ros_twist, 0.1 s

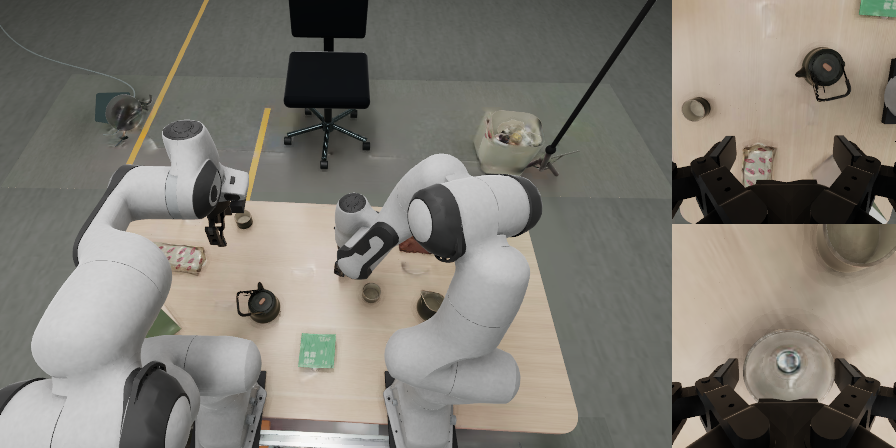R 390 -71 26, 0 -1 -100, -86 51 -1, 85. L 336 251 315, 0 0 -100, -100 0 0, 85. Camera -178 -17 1121, 55 -1 -84, 0 -100 1

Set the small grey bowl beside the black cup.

right_twist: {linear: {x: 0.000, y: 0.000, z: 0.000}, angular: {x: 0.00, y: 0.00, z: 0.00}}
right_gripper: {position: 0.085}
left_twist: {linear: {x: 0.000, y: 0.000, z: 0.000}, angular: {x: 0.00, y: 0.00, z: 0.00}}
left_gripper: {position: 0.085}
